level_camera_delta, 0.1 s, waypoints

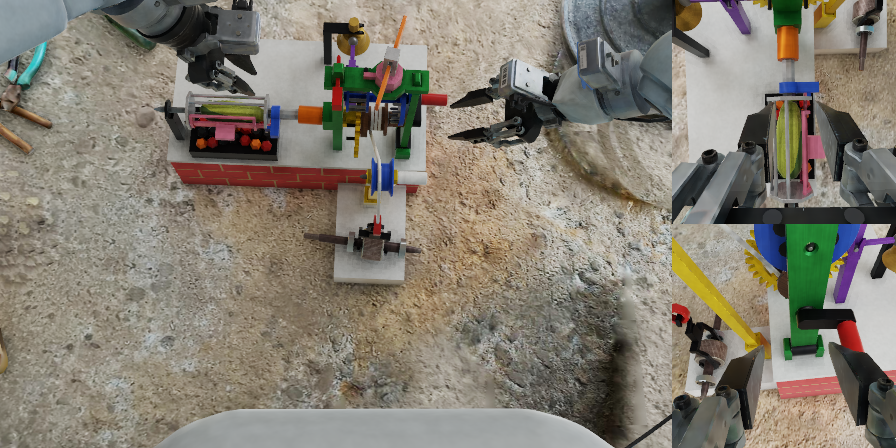R 162 948 398, -75 65 8, 10 0 99, 44. L -109 878 422, 40 92 0, -4 2 -100, 27. Camera 1201, 0 97 26, 100 0 0

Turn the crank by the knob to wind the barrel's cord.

R508501531500497495501 L500500500500500500500
